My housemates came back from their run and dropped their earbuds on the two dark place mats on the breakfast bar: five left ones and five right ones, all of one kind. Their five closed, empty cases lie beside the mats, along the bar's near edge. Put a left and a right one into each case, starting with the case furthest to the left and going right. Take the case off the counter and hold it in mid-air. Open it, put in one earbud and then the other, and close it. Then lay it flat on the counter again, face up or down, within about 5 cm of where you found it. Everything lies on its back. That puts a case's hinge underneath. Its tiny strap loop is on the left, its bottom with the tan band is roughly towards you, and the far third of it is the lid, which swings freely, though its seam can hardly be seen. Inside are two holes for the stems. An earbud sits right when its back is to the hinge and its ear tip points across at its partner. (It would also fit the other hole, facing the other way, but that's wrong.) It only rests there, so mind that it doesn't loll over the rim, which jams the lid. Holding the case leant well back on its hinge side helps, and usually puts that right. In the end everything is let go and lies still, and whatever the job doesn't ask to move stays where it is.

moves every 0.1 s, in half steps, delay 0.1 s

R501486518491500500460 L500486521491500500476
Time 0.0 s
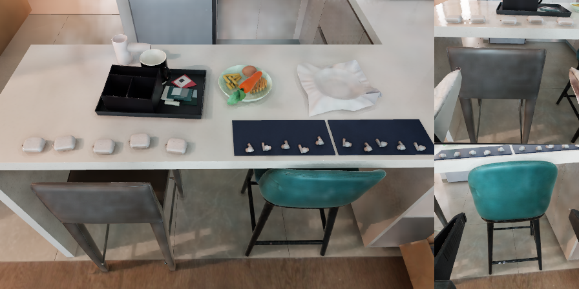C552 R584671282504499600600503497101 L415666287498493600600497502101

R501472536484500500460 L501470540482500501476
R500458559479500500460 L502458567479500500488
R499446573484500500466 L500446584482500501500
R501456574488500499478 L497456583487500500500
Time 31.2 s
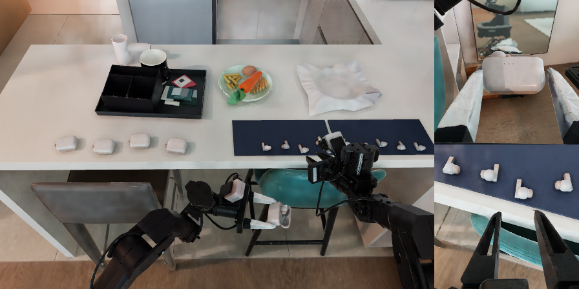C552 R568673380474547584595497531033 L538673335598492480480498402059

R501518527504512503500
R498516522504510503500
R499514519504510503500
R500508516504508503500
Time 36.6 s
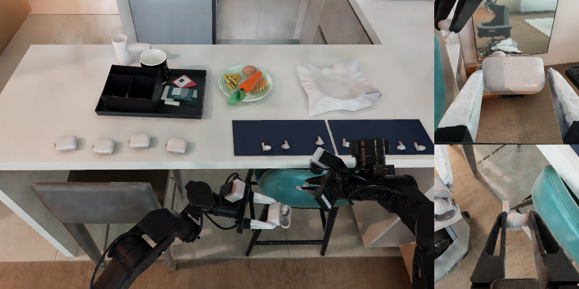C552 R556668351445572543556494583023 L538673335598492480480498402059

R483484434492472493490
R486486449493480495490
R485490456494480494490
R482494455494478494490
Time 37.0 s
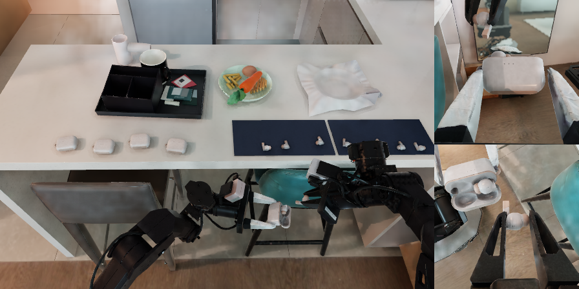C552 R554666340442576529542497591023 L538673335598492480480498402059

R481496456493480495490
R487496473496488497490
R488502486498490496490
R484508491498488496490
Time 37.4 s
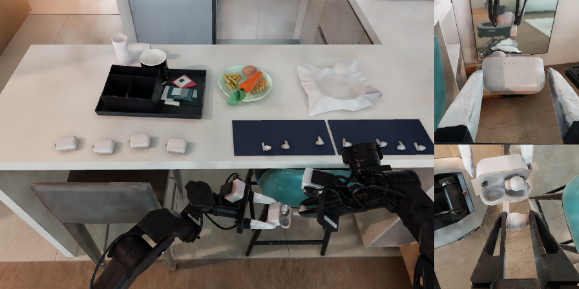C552 R551666334442579520531499595023 L538673335598492480480498402059

R482510492496490497490
R485512494496492497490
R488512495496492497490
R488510495497492499490
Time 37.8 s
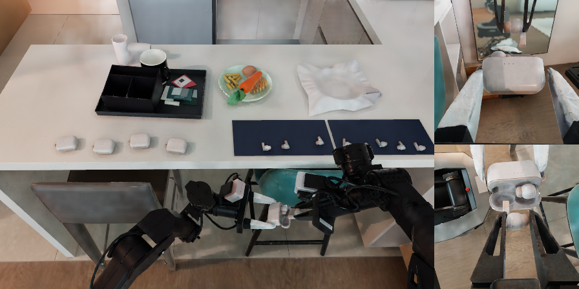C552 R548667332442580515525500597023 L538673335598492480480498402059

R490510494497492499490
R490508494496494497490
R494504497
R496502497
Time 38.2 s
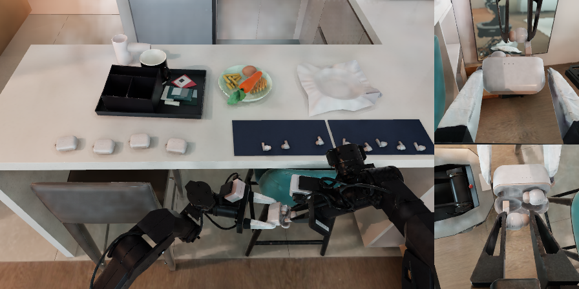C552 R546669331443581511521501598023 L538673335598492480480498402059

hold
hold
R494502497
R488506495
R486508496
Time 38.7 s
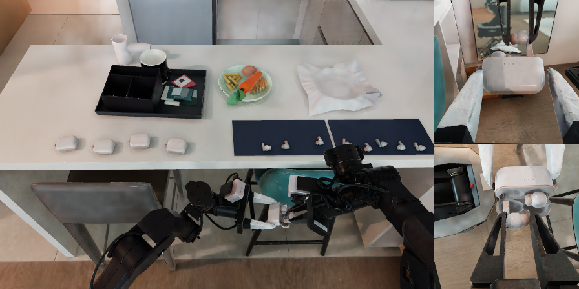C552 R545670331443581511521502598023 L538673335598492480480498402059

R487506498
R491506496
R493510492
R496506493
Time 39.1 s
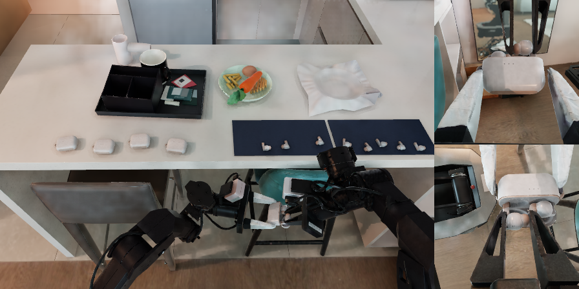C552 R543672331443582510521502598023 L538674335598492480480498402059

R494506497
R489506501
R488508502
R490506503
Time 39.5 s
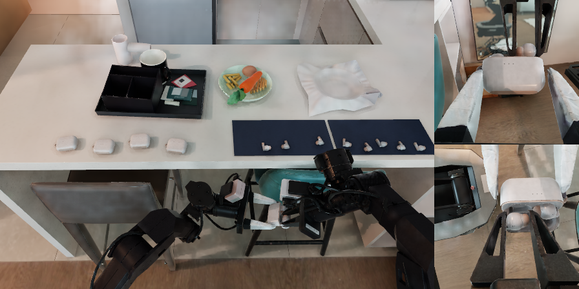C552 R541672330443581511521502598023 L538674335598492480480498402059

R496502502
hold
hold
hold
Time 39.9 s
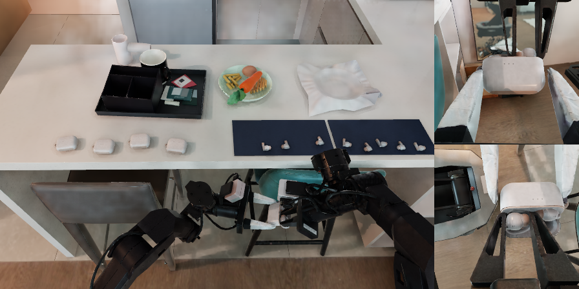C552 R540673331443581510520502598023 L538674335598492480480498402059

hold
R500500500500500500514
R500500500500500500505
hold
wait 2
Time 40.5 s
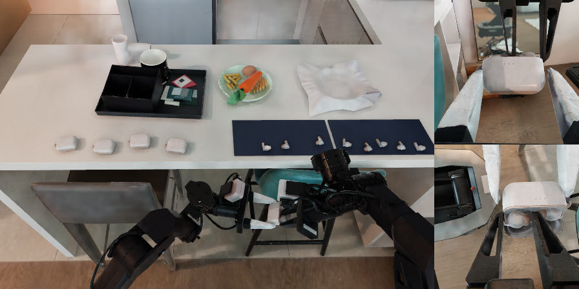C552 R540673330443581510520502598028 L538674336598492480480498402059

hold
hold
R507496501
R516490500
R526482497
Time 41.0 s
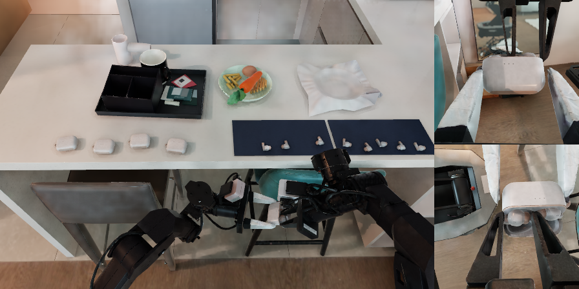C552 R541672330443582510520502598028 L538674336598492480480498402059

R531480495
R530496497504500512500
R529514503507500521500
R530536502505502527472
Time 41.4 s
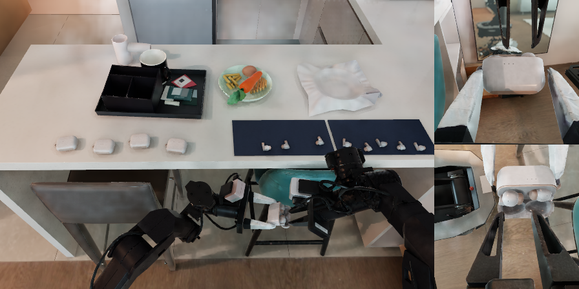C552 R546671331439578512520501598028 L538674335598492480480498402059

R526548502504502532472
R507548505500502525486
R490544507500502516500
R478524505500498509500
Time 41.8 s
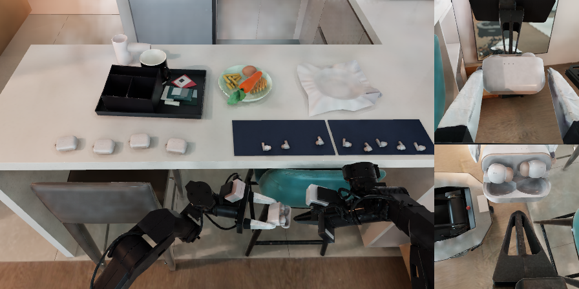C552 R549679333426565516521500598000 L538674335598492480480498402059

R478506501
R489486501
R501474502502500499500
R504468500
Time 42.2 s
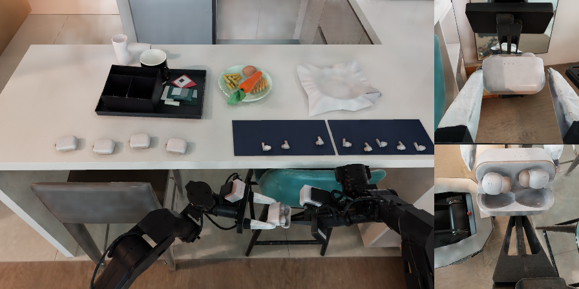C552 R546680334425564515520501598000 L538674335598492480480498402059

R502462499
R493464499
R487468500
R484474500
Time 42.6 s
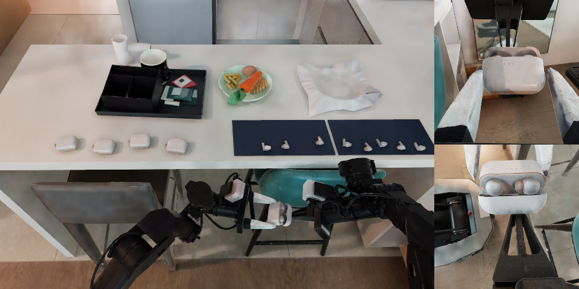C552 R547675334425564516521501598000 L538673335598491480480498402059

R481478499
R481486499
R483490498
R495486496
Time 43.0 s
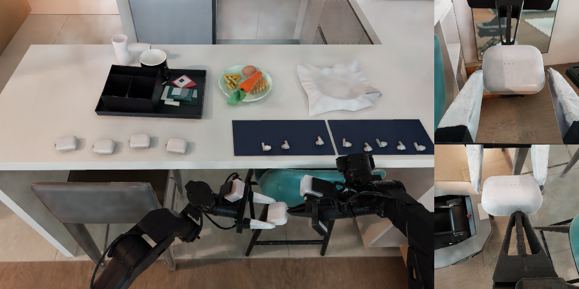C552 R545671335425564516522500598000 L538674336598492480480498402059

R506480494
R513470495
R519462497
R511472499 L496498502
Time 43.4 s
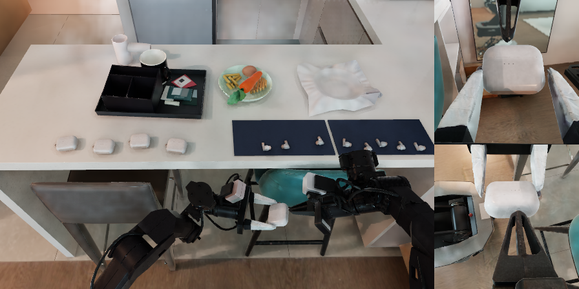C552 R546667334425564515520500598000 L539674335598492480479498402059

R504488500 L496498502
R499496498
hold
R500498496
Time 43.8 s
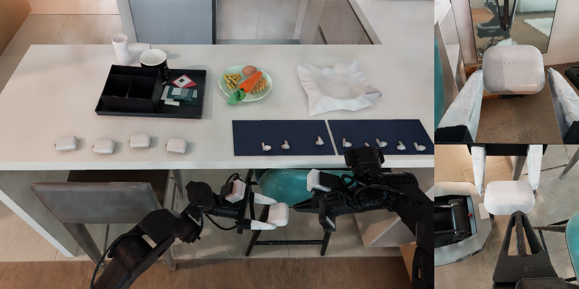C552 R547665334425564516521500598000 L539673335598492480479499402059

R500498496
hold
R506498511499506503534 L476500518500488500490
R510498522500512504534 L450496534499476503490
R510500518501510502523 L455494531499480503490
R508502514503508501506 L449490528498482501490
R507500517503512501500 L442496527498480501490
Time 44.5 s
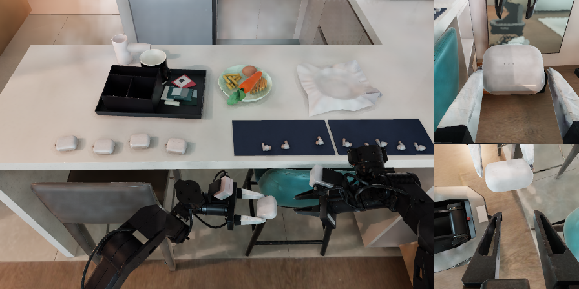C552 R548664337425563520526501597032 L531673340599493491491497400059

R508500519503512501500 L432498530497476504490
R503500519503512501500 L427496533498476505490
R499502519503512501500 L427494526498480505490
R494502519503512501500 L426494524498480505490
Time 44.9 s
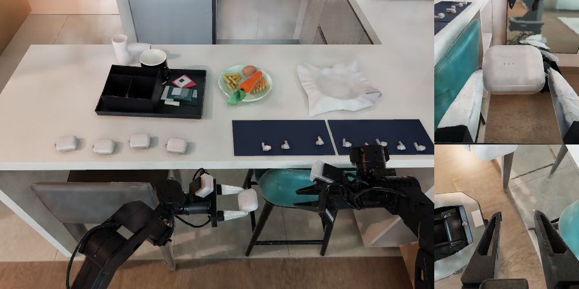C552 R549665341426561527534500594033 L519673345600496505505496400059

R494500510503506501500 L450496518499486503490
R496502509503506501500 L450496516499486503490
R497504515503512501500 L440500519497484504490
R496504518503512501500 L426500524498480505490
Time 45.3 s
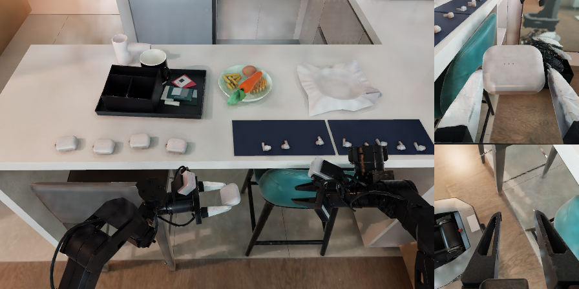C552 R548665344427560533541499591033 L508673348599498515515495401059

R496502509503506501500 L450496520499486503490
R496502509503508501500 L452496517496486502490
R496504514503512501500 L442500518497484504490
R494502515503512501500 L425500525497480504490
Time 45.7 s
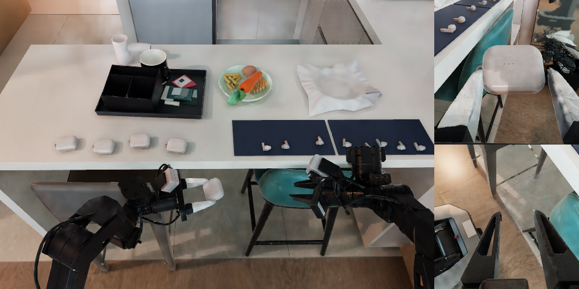C552 R548666347429559539547499588033 L497672352597501526526494404059

R495502507502506499500 L449498519499486503490
R493502508503506501500 L451500515499486503490
R494504515503510501500 L442500518498484501490
R495506516503512501500 L423500526498480501490
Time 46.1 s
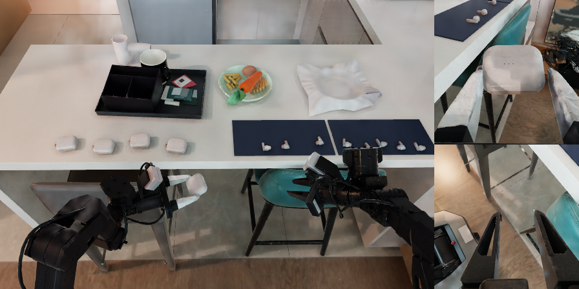C552 R547666350432558544553498585033 L486672355594503535535494407059

R496502509501508502500 L449498519498486501490
R495504507501508502500 L451498515500486500490
R494506515503510501500 L442498518500484500490
R492508515503510501500 L423500526500480500490
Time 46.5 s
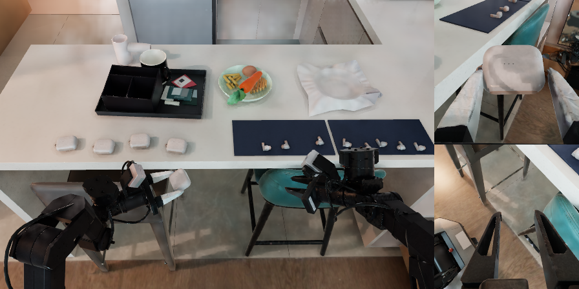C552 R546667353435557550559498580033 L474672359589503545545493411059

R494506510500506500500 L448500517500486500490
R495504507500508500500 L451500515500486500490
R496504514501512502500 L442500518500484500490
R492506515503510501500 L423498526502480499490
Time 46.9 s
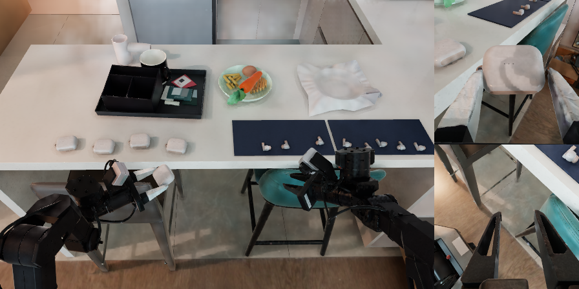C552 R546667355438556555565497576033 L463672362584503554554493416059

R496504509503506501500 L448498517502486499490
R495506507501506502500 L451500515498486501490
R495508512500510500500 L442502518496484502490
R492508515500512500500 L425498525499480503490
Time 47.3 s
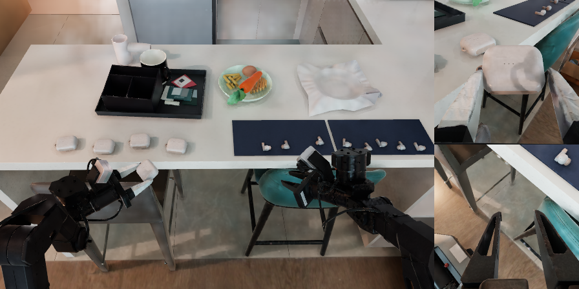C552 R545667358441554560569496572033 L452672366578503562562493422059

R493508508501506502500 L448498517501486502490
R496508509501506502500 L450496518499486503490
R496508514501510502500 L439496522499484503490
R494508515503512501500 L423492526501480502490
